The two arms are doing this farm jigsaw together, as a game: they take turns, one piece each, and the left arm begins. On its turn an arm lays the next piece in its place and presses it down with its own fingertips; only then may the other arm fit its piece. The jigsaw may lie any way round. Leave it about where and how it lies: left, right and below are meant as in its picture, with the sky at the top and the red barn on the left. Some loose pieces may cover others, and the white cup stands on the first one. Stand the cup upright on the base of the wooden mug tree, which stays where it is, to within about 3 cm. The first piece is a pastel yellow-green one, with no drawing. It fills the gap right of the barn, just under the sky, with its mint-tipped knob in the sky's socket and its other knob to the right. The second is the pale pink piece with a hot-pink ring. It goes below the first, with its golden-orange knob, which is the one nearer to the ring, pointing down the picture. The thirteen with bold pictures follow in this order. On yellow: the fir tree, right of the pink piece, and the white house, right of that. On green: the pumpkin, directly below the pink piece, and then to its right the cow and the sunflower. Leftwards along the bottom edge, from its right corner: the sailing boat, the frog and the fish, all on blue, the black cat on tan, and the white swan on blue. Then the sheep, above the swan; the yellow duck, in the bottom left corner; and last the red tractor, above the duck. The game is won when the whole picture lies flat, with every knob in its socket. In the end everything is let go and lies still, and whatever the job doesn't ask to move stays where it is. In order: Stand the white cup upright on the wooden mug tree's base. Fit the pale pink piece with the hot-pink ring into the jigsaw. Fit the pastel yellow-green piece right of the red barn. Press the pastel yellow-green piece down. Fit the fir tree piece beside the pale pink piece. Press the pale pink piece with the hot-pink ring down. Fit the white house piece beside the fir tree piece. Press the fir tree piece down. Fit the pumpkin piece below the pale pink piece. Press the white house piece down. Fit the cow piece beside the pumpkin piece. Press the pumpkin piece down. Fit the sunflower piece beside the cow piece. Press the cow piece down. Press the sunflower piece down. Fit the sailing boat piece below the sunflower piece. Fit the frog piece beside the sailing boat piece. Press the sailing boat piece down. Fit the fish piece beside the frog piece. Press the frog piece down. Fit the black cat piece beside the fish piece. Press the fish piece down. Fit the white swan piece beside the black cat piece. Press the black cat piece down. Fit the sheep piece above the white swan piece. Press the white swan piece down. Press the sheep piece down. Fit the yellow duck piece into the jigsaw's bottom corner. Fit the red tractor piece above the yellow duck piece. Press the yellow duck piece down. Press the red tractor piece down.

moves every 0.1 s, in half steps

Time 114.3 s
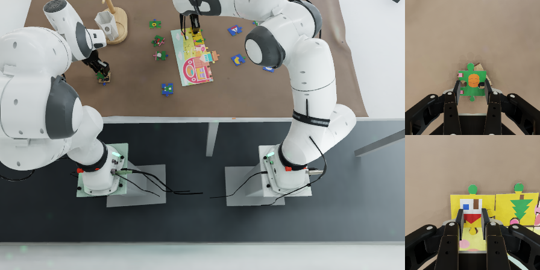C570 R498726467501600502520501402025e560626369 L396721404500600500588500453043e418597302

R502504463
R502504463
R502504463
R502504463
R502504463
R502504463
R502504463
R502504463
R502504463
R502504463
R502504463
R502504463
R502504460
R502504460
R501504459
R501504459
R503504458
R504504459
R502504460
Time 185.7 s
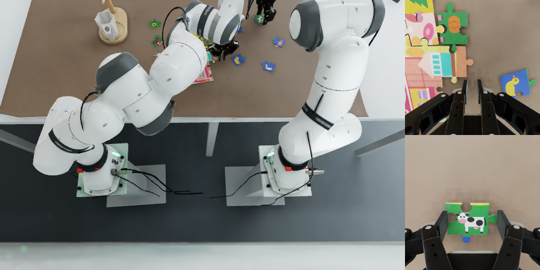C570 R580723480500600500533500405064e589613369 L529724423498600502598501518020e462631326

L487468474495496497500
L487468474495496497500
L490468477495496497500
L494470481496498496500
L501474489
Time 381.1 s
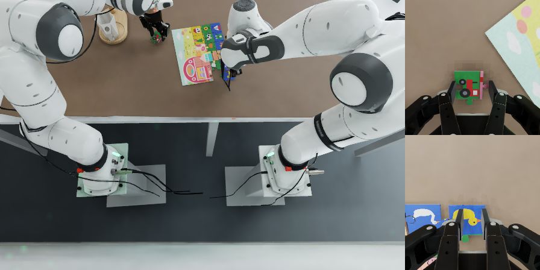C570 R541722403503600498517498402025e592591320 L456722453500600500588500453057e409604356

R523478520504498507500
R520478520504498507500
R517476519505496506500
R514476519505496506500
R514476519505496506500
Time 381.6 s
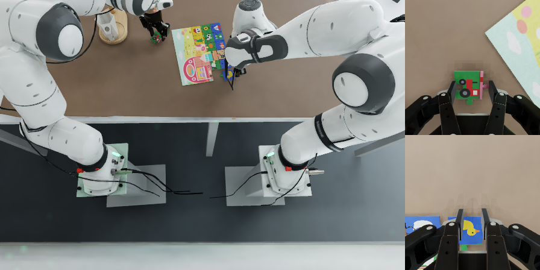C570 R545723403504600498517497401025e593591319 L456722453500600500588500453057e409604356

R510476520505496506500
R506476522505496506500
R503476521505496506500
R500476521505496506500
R500476521505496506500
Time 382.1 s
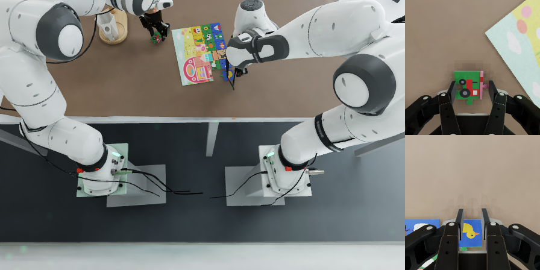C570 R546722403503600498517497402025e593591318 L456722453500600500588500453057e409604356

R500476521505496506500
R499478520505498506500
R496484514504500504500
R494492508
R491500502
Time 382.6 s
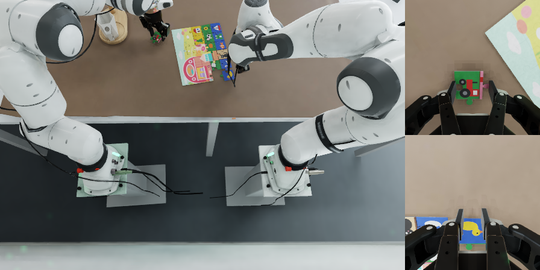C570 R547719406502600501518500402025e594591316 L456722453500600500588500453057e409604356

R493504501
R493506501
R494506500
R494506500
R494506500
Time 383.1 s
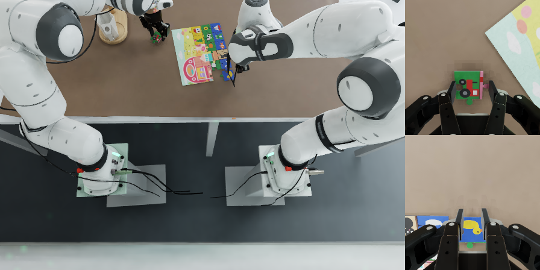C570 R547719406501600501518500402025e594591316 L456722453500600500588500453057e409604356

R496506501
R496506501
R496506501
R496504501
R496502501
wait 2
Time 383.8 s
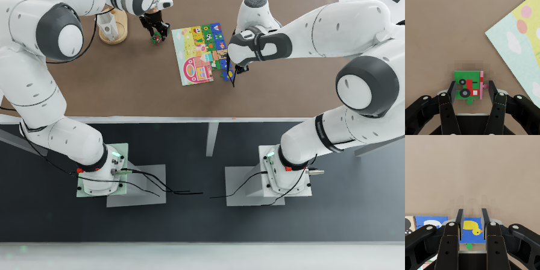C570 R546720406501600500518500402025e594591317 L456722453500600500588500453057e409604356

hold
hold
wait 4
R500500497500494500500
R499500499500490500500
R496500498500480500500
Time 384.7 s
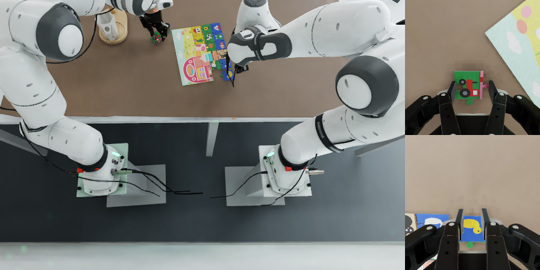C570 R546720406501600500521500402025e594591317 L456722453500600500588500453057e409604356

R495500497500472500500
R492500499500460500516
R490500498500454500516
R490500501500450500516
R490500501499448499500
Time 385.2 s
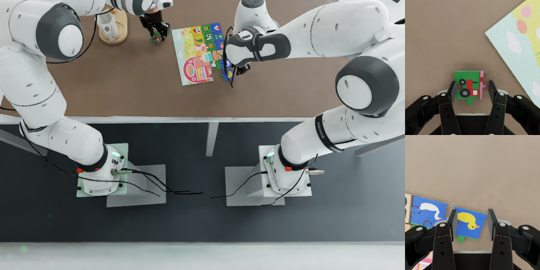C570 R544719405500600501545500411042e594591318 L456722453500600500588500453057e409604356

R490500501499446499500
R491500502499444499500
R493500501499444499516
R494500502499444499516
R496500501500446497516
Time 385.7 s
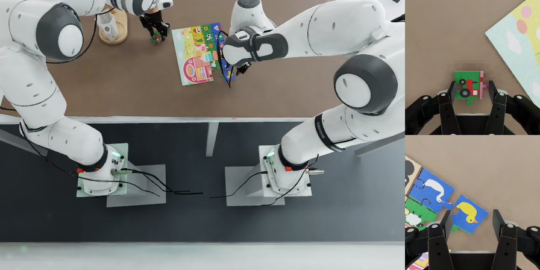C570 R540720405499600500573501432056e593591319 L456722453500600500588500453057e409604356

R497500503500446497500
R497502503500444497516
R498502504500444497516
R498502504500444497515
R498502504503444497500
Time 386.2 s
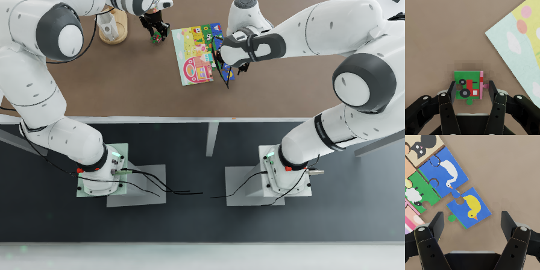C570 R538720404499600500592501461074e592591320 L456722453500600500588500453057e409604356

R497504505503444497500
R497504505503444497500
R497506508503446497500
R498508510503446497500
R499512511504450496500
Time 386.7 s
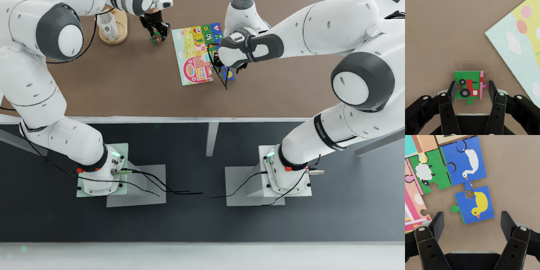C570 R535721404499600499600501494073e592591321 L456722453500600500588500453057e409604356

R499514511504454496500
R502520511504462496500
R504524510504468496500
R508520512504476496500
R511520512504484496500
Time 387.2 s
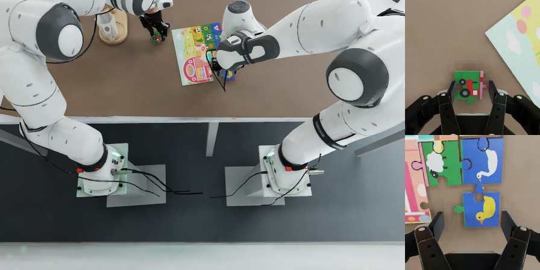C570 R533724403499600499599502514073e590592324 L456722453500600500588500453057e409604356

R511518512504490496500
R511518512504492496500
R512514511504494496500
R512512511506494498500
R512508511506496498500
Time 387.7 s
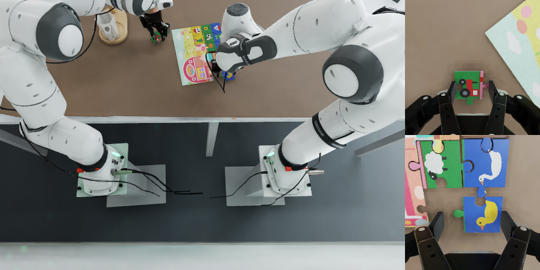C570 R533727404499600499599501516073e589592326 L456722453500600500588500453057e409604356

R514506509506496498500
R514504507504496496500
R514504507503496497500
R514506507503496497500
R514506507503496497500
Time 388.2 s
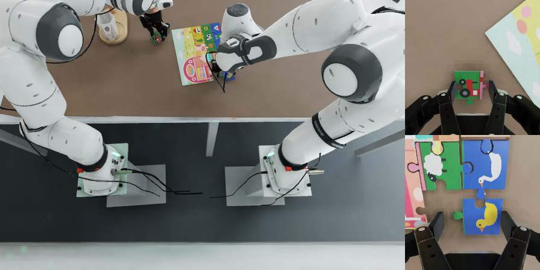C570 R533727404499600499599501516073e588592326 L456722453500600500588500453057e409604356

R512506505503496497500
R511506504
R508506503
R508506503
R508506503
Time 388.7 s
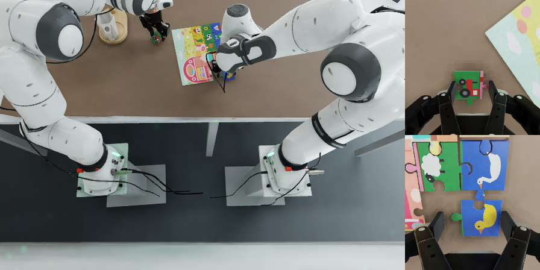C570 R534728405499600499599501517073e588593327 L456722453500600500588500453057e409604356

R508504503
R510504502
R510502502
R510502502
R508502501
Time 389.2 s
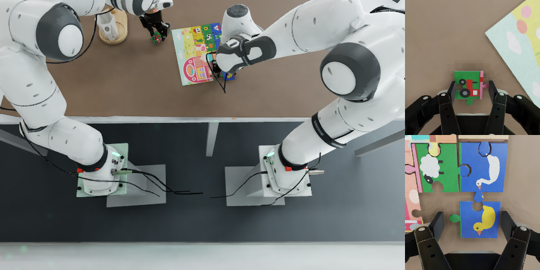C570 R534728405500600500598500518073e588593327 L456722453500600500588500453057e409604356

R507502499
R504502499
hold
hold
hold
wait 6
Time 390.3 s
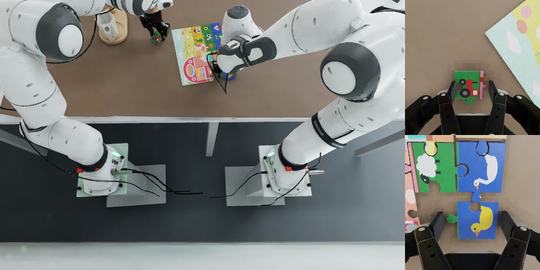C570 R535729405500600500598500518073e588593327 L456722453500600500588500453057e409604356

R500496500500500500480
R500496500500500500480
R500498500500500500480
R506498495499502499492
R506500495499502499492
R504498496499502499492
R504498496
R504498496
R504498496
R504498496
R504498496
R504498496
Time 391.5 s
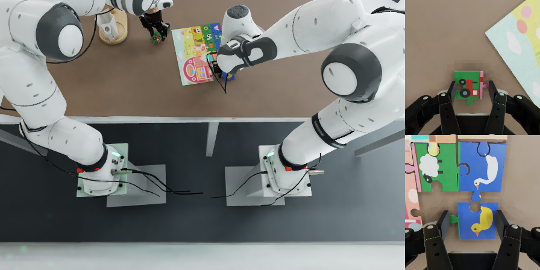C570 R534728405500600500598500518061e588592326 L456722453500600500588500453057e409604356

R503498497
R503498497
R501494499
R501490499
R500480500
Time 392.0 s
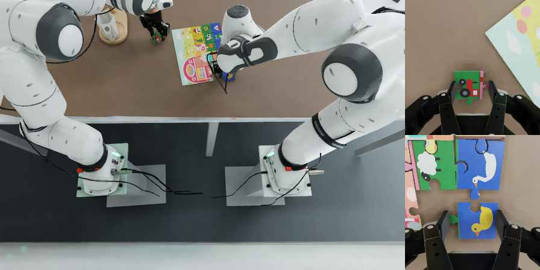C570 R535728404500600500598500518061e589592326 L456722453500600500588500453057e409604356

R499470501
R498468504507500502490
R495468507513500502490
R497474508520500501490
R495478507527500503490
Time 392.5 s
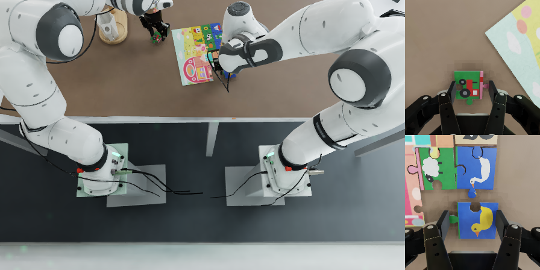C570 R535723406501600505598498517061e591592322 L456722453500600500588500453057e409604356

R493484507529500506490
R493484504529500506490
R496486504527500506490
R498486504525500504490
R500488506520500504490
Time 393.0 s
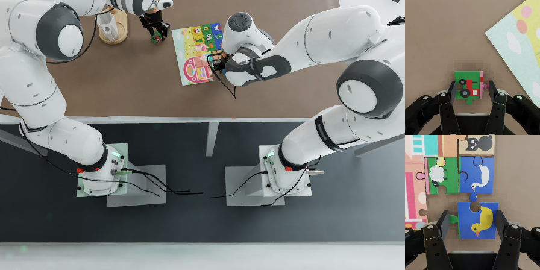C570 R535721407500598521599496517061e593591317 L456722453500600500588500453057e409604356

R498490507517500504490
R497492505511500504490
R497494505507500505490
R496494504504498504490
R494494505
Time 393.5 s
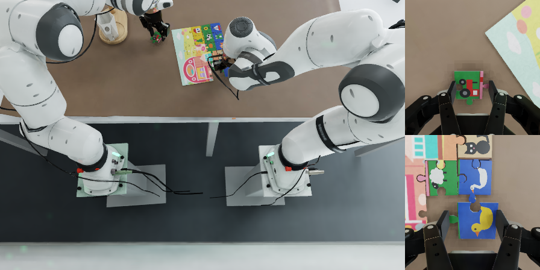C570 R535720407499597526599496516061e594591315 L456722453500600500588500453057e409604356

R496496504
R499496501
R500498500
hold
hold
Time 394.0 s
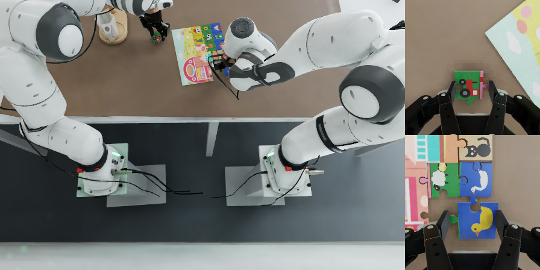C570 R534720408498596527599497516061e594591315 L456722453500600500588500453057e409604356

hold
hold
hold
R499504499494502500490
R497506500492502499490
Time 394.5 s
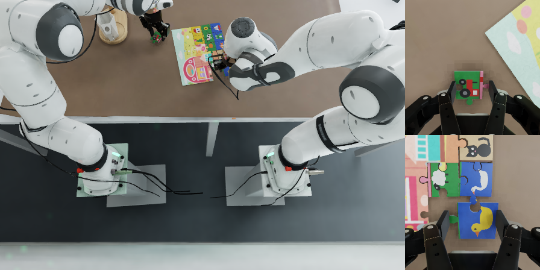C570 R534720407498596527598497517061e594591315 L456722453500600500588500453057e409604356

R497510500483502499490
R497516503476500497490
R494518505470500497490
R488522511466500495490
R481528512468500497490
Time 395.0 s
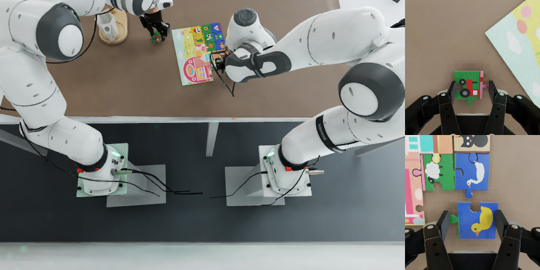C570 R536720406498599514599499517061e594591316 L456722453500600500588500453057e409604356

R479532513469502495490
R479534513475502496490
R481534512479500497490
R481528509485500498490
R484522506489500496490
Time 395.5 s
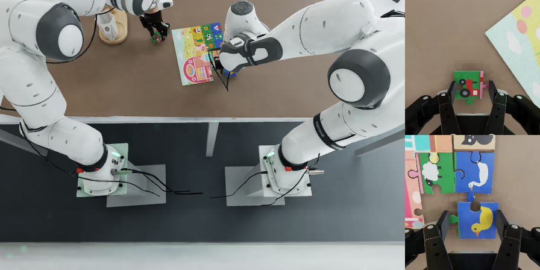C570 R536723407499600504599501517061e591592323 L456722453500600500588500453057e409604356

R486518505492500497490
R486516505492500497490
R487516506493502498490
R487516506493502498490
R487516506493502498490
R487518506493500498490
R487518506493500498490
R488518505493500498490
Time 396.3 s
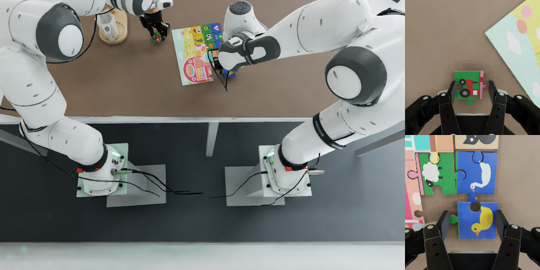C570 R535725407499600502599500517061e590592325 L456722453500600500588500453057e409604356

R491514505
R496510504
R499504501
R500500500
R499500499
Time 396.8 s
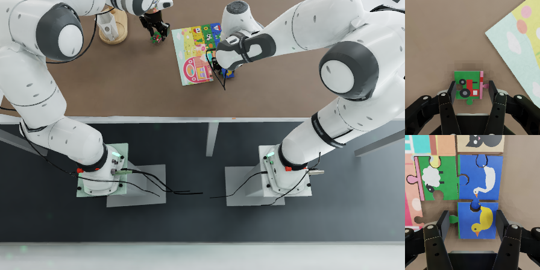C570 R534727408500600500599500517061e588593328 L456722453500600500588500453057e409604356

hold
hold
hold
hold
hold
hold
R501502499
hold
hold
hold
R501502499
hold
hold
hold
hold
hold
R501502499
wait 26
R501498501
hold
hold
hold
hold
hold
R500500500
hold
R500502500
hold
R500504500
R500504500
R500506500
R500508500
R500508500
R500508500
R500506500
R500506500
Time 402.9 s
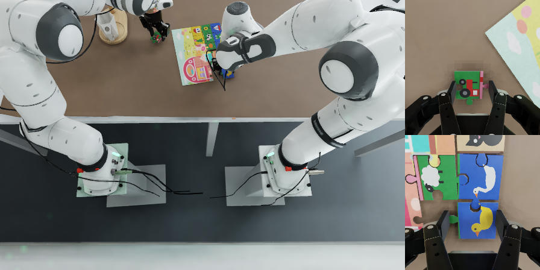C570 R534727408500600501599500517061e588593328 L456722453500600500588500453057e409604356

R500506500
R500506500
R500504500
R499504501
hold
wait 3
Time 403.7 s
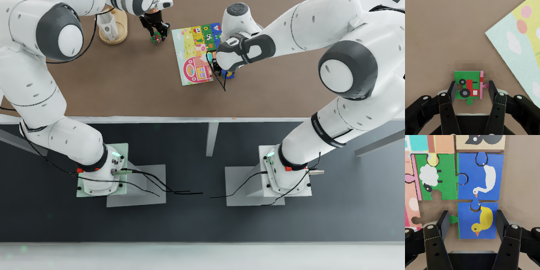C570 R534728407500600500599500517061e588593328 L456722453500600500588500453057e409604356

hold
hold
R500500503
hold
R501498501
R503498503
R503498503
R503498503500498500490
R503498503
R503498503
R503498503
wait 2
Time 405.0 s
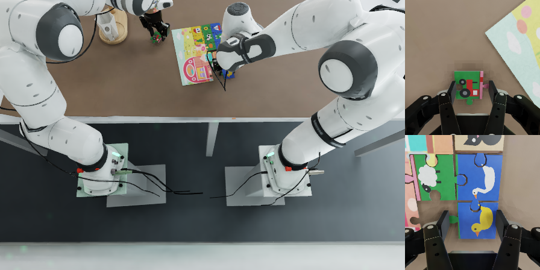C570 R535728408500600500598500518061e588593328 L456722453500600500588500453057e409604356

hold
hold
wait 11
R500500500499500499514
R500500500499500499510
R500500500499500499510
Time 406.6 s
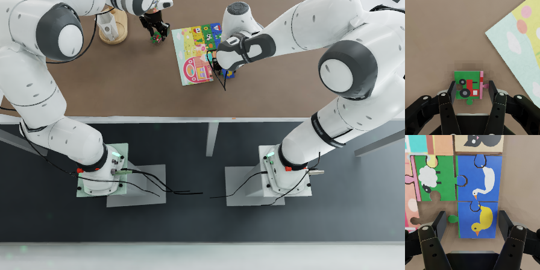C570 R534728408500600500598500518070e588593328 L456722453500600500588500453057e409604356

hold
hold
hold
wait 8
R501494499
R501488499
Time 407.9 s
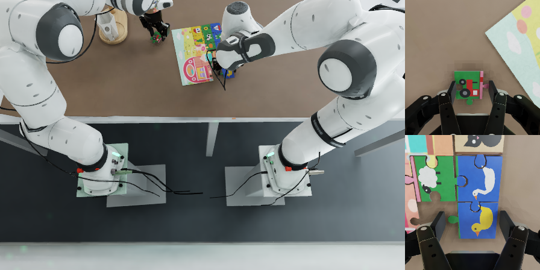C570 R534728408500600500598500518071e587593329 L456722453500600500588500453057e409604356

R501480499
R501472499
R505470503
R512468505
R513474502503498500460
